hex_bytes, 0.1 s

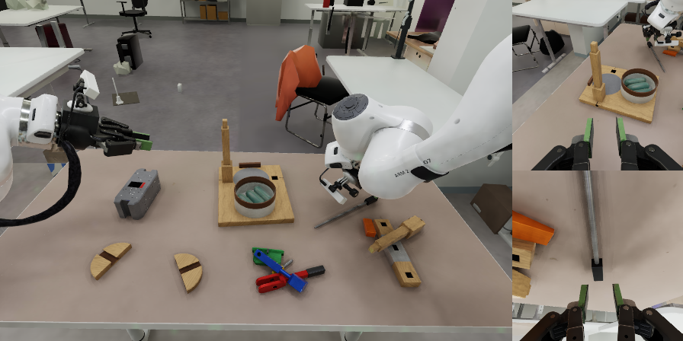R 341 513 595, 45 85 27, -49 -1 87, 29. L -245 343 548, 79 43 43, 47 0 -88, 31. Camera 563, 2 61 79, 100 -3 0

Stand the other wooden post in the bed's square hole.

7EF8037C7800800800A4A8008008008008008009D2
